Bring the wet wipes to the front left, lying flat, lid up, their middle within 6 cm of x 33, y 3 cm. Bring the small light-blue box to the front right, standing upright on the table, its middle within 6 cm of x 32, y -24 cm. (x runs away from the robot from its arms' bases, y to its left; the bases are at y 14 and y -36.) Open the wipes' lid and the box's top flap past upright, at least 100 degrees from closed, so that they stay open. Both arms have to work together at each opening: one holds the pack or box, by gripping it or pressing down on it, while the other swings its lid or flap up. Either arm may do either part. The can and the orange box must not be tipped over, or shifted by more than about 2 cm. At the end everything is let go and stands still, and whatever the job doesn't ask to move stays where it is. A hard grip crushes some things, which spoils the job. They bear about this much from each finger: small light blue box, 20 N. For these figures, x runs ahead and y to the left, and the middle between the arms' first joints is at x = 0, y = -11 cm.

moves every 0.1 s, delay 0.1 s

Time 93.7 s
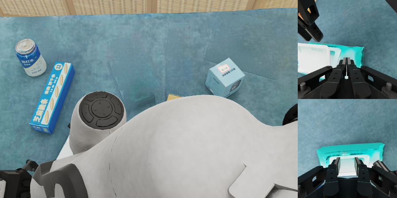C562 R462698308475597507455495411030e527554250 L442704293566573518484537409001e420550242

R489507506 L496508494
R480490510499500503500 L495508494
R481483510497500503500 L495508494
R478482512496500504500 L496508494
R477485513496500504500 L496508494
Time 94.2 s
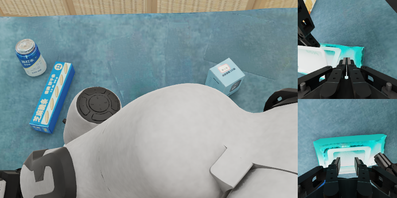C562 R454695312471595505455491411030e525556254 L442704293566573518484537409001e420550242

R482492510497500503500 L496508494
R485499508498500503500 L496508494
R485501507498500503500 L495508494
R485501507498500503500 L496508494
R489501507 L496508494
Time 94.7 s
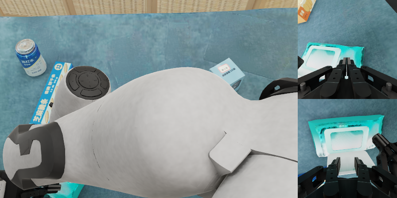C562 R445692317465594501455485412030e524557256 L442704293566573518484537409001e420550242

R494500504 L496508494
R494502502499500501500 L496508494
R494503503 L496508494
R492504504498500501500 L496508494
R493503504 L496508494
